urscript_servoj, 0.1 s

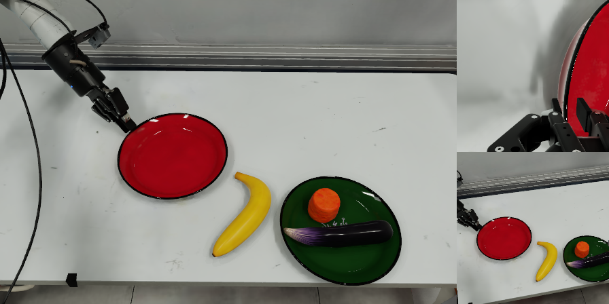R joints 17 25 176 -55 -43 -100 -5, 471 292 46, -3 -70 -71, -2 -71 70, 25. Camera 102 -203 657, 54 31 -78, 50 -86 0
servoj([0.2909, 0.4427, 3.0688, -0.9634, -0.7499, -1.7469, -0.0845])
rq_move(185)

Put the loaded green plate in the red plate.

servoj([0.3079, 0.4749, 3.0719, -0.9058, -0.7560, -1.8022, -0.1108])
rq_move(182)
